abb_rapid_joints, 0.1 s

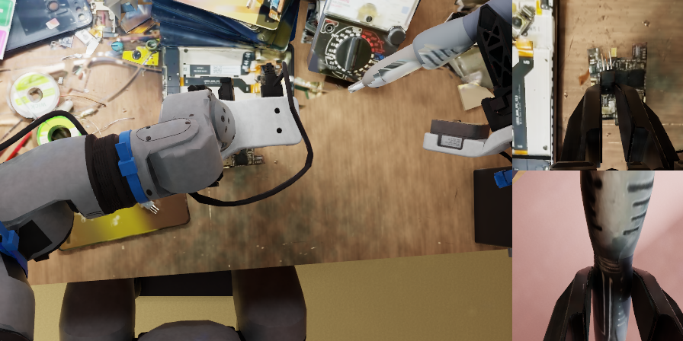R joints 21 -93 -4 -19 -48 12 -14, 325 -257 242, 95 27 -14, -11 75 65, 26. L joints -64 14 -64 5 -18 76 -39, 245 -56 23, 2 -33 -94, -100 -10 1, 10. Camera 170 15 697, 5 -14 -99, -1 -99 14
T_ROB_R: MoveAbsJ [20.8,-92.5,-4.3,-19.3,-47.8,12.0,-14.2], vmax, fine, tool0;
T_ROB_R: g_MoveTo 26.4;
T_ROB_L: MoveAbsJ [-64.2,14.4,-63.7,5.1,-17.9,76.0,-39.4], vmax, fine, tool0;
T_ROB_L: g_MoveTo 9.9;

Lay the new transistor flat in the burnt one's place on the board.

T_ROB_R: g_MoveTo 0.0;
T_ROB_L: MoveAbsJ [-63.8,14.2,-64.0,5.9,-17.6,74.6,-39.4], vmax, fine, tool0;
T_ROB_L: g_MoveTo 0.0;
